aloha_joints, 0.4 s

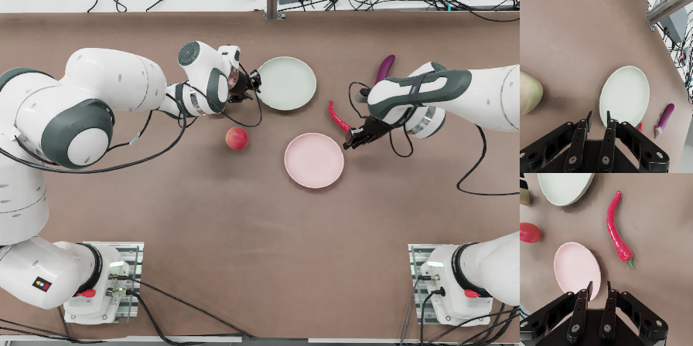R joints 24 10 5 -143 51 149 -32, 378 -250 71, -13 41 -90, 22 -88 -43, 33. L joints -27 39 -13 -107 -34 169 -33, 575 63 71, 24 -43 -87, 42 -76 49, 33. Camera -44 29 1042, 32 1 -95, 0 -100 -1
[-0.468, 0.679, -0.220, -1.862, -0.599, 2.953, -0.569, 0.37, 0.426, 0.182, 0.083, -2.502, 0.889, 2.605, -0.553, 0.37]

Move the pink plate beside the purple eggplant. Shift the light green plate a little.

[-0.472, 0.683, -0.216, -1.853, -0.604, 2.952, -0.571, 0.36, 0.421, 0.168, 0.094, -2.523, 0.954, 2.615, -0.607, 0.37]
